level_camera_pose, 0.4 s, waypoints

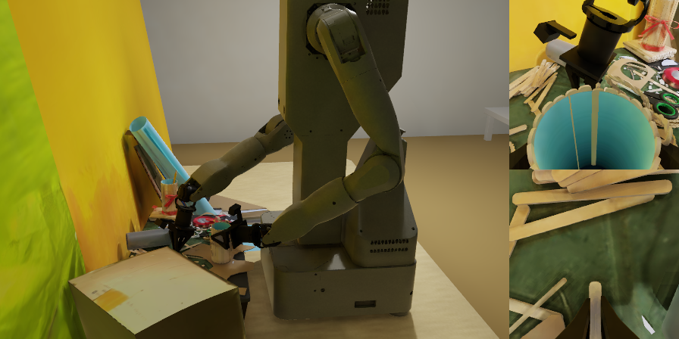R -284 967 1805, -23 94 -27, -60 8 80, 8. L -124 876 1747, -84 22 50, 51 -1 86, 66. Base. Camera 979, 0 34 94, 100 0 0
R429742701477594473440508580008 L469719687416522550551499586066 B500500500

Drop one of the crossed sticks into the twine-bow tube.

R425728701465584459434509575003 L469719687416522550551499586026
